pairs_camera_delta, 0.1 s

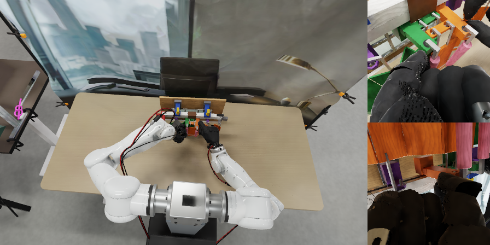R 77 17 1222, -80 -33 50, -26 94 21, 0, tips -7 -150 193, -9 -148 187, -21 -125 110, -6 -125 109, 8 -117 98. L -8 21 1253, 29 -64 71, 39 76 52, 0, tips 3 144 195, 3 142 186, -19 123 108, -9 124 94, 8 116 92. Camera 1262, 2 -50 -86

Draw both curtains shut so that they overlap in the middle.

R: position x=-6 y=+0 z=+0 rotation rx=-0.1 ry=-0.1 rz=-0.2 thumb thumb_x=+1 thumb_y=+0 thumb_z=+0 ring ring_x=+0 ring_y=+0 ring_z=+0 little little_x=+0 little_y=+0 little_z=+0 | L: position x=+5 y=+0 z=-1 rotation rx=+0.1 ry=+0.3 rz=+0.0 thumb thumb_x=+0 thumb_y=+0 thumb_z=+0 little little_x=+0 little_y=+0 little_z=+0
